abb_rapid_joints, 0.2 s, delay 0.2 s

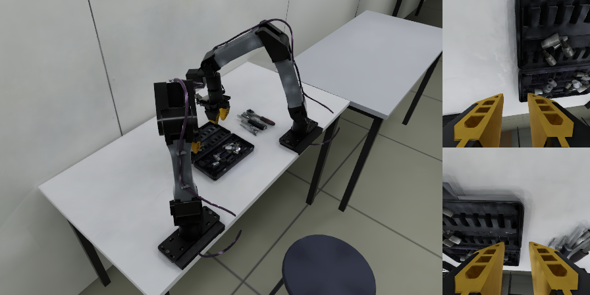R joints 31 113 80 -66 -8 30, 267 -124 57, -20 5 -98, -1 -100 -5, 32. L joints -39 99 68 -64 10 -35, 197 108 79, -18 -8 -98, -7 -99 9, 32. Camera -422 658 854, 48 -56 -67, -75 -66 0
T_ROB_R: MoveAbsJ [30.6,112.6,80.0,-65.9,-8.5,29.9], vmax, fine, tool0;
T_ROB_R: g_MoveTo 32.5;
T_ROB_L: MoveAbsJ [-39.5,99.2,67.9,-63.9,9.9,-34.8], vmax, fine, tool0;
T_ROB_L: g_MoveTo 32.5;

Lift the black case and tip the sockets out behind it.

T_ROB_R: MoveAbsJ [31.2,113.5,81.2,-67.1,-10.1,31.0], vmax, fine, tool0;
T_ROB_R: g_MoveTo 32.1;
T_ROB_L: MoveAbsJ [-40.9,102.5,67.9,-63.1,13.8,-37.7], vmax, fine, tool0;
T_ROB_L: g_MoveTo 32.3;
